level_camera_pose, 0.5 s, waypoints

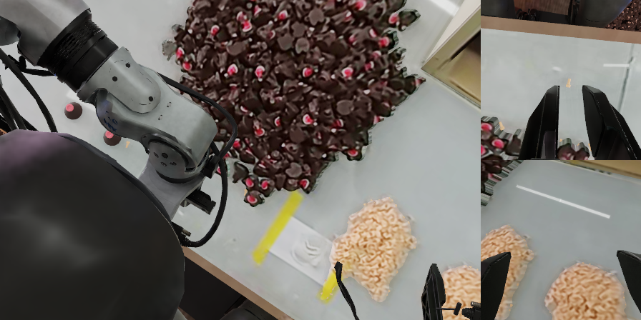R 246 607 -33, 15 59 79, 97 5 -23, 82. L -76 666 67, -14 96 -22, -87 -1 49, 18. Camera 693, 0 99 16, 100 0 0
R562652242515559579597505477082 L481666267486596478413499549018

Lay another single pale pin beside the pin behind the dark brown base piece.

L481670267486597478413499550019
